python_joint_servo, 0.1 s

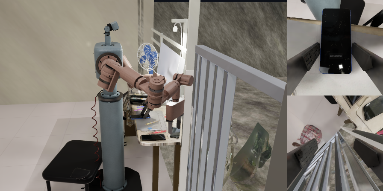R joints -24 36 28 -104 78 101 -87, 377 -425 154, 1 1 -100, 73 68 1, 82. L joints -121 -104 150 -75 -50 111 102, 257 86 24, -49 -4 -87, -9 100 1, 71. Camera 1 -1767 875, 13 93 -34, 99 -14 0
right.servo_j([-0.413, 0.633, 0.491, -1.816, 1.368, 1.758, -1.515])
right.gripper.move(0.082)
left.servo_j([-2.109, -1.811, 2.626, -1.317, -0.872, 1.936, 1.785])
left.gripper.move(0.071)

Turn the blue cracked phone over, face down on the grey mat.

left.servo_j([-2.156, -1.820, 2.596, -1.330, -0.907, 1.981, 1.770])
left.gripper.move(0.055)
